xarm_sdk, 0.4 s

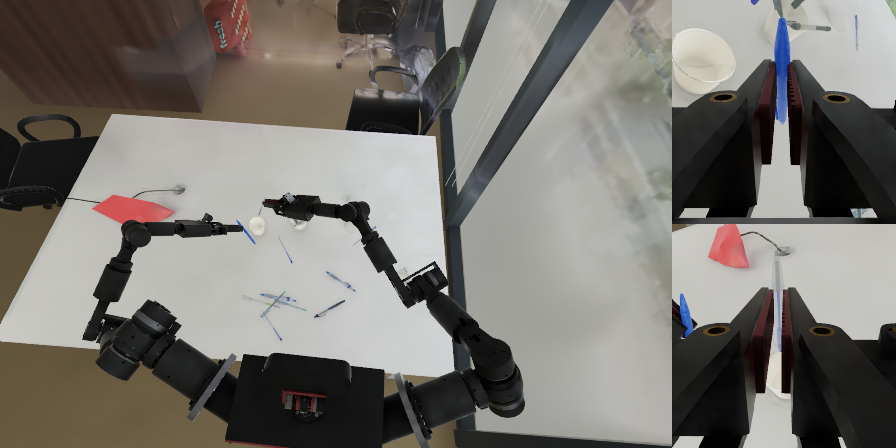R 590 264 239, 28 85 -45, 91 -39 -16, 5. L 503 369 180, 41 -70 -59, -45 -71 54, 6. Camera -91 -42 1367, 48 3 -88, 10 -99 2
right.set_servo_cartesian([589.9, 264.1, 239.4, -160.1, -61.7, 49.1])
right.set_gripper_position(54)
left.set_servo_cartesian([502.7, 368.9, 180.0, 137.6, -37.3, -3.2])
left.set_gripper_position(63)

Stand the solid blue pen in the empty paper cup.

right.set_servo_cartesian([589.9, 264.0, 239.3, -160.1, -61.6, 49.1])
right.set_gripper_position(0)
left.set_servo_cartesian([564.5, 405.3, 217.0, 149.6, -53.4, -14.7])
left.set_gripper_position(15)
